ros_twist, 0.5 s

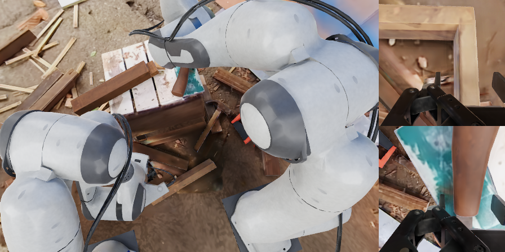R 556 -179 358, -4 -4 -100, 48 88 -5, 62. L 235 106 93, 0 -1 -100, -24 97 -1, 69. Camera 68 -37 1187, 30 -10 -95, -31 -95 0

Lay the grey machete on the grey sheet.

right_twist: {linear: {x: 0.000, y: -0.001, z: 0.001}, angular: {x: 0.00, y: 0.00, z: 0.00}}
right_gripper: {position: 0.063}
left_twist: {linear: {x: 0.000, y: 0.001, z: -0.029}, angular: {x: 0.00, y: 0.00, z: 0.00}}
left_gripper: {position: 0.070}
